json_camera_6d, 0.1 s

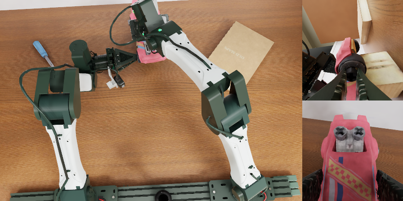R -10 -263 875, -12 -43 89, 98 -18 4, 80. L -62 -151 891, 98 -17 7, -4 18 98, 18. Camera 886, -1 -33 -94
{"right": {"position": [-0.010, -0.263, 0.875], "rotation": [-0.142, -0.884, -0.445, 0.983, -0.178, 0.042], "gripper": 0.080}, "left": {"position": [-0.062, -0.151, 0.891], "rotation": [0.182, 0.969, -0.168, -0.041, 0.178, 0.983], "gripper": 0.018}}

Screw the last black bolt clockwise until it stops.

{"right": {"position": [-0.012, -0.257, 0.885], "rotation": [-0.151, -0.893, -0.424, 0.982, -0.185, 0.039], "gripper": 0.074}, "left": {"position": [-0.063, -0.153, 0.891], "rotation": [0.182, 0.980, -0.084, -0.057, 0.095, 0.994], "gripper": 0.034}}
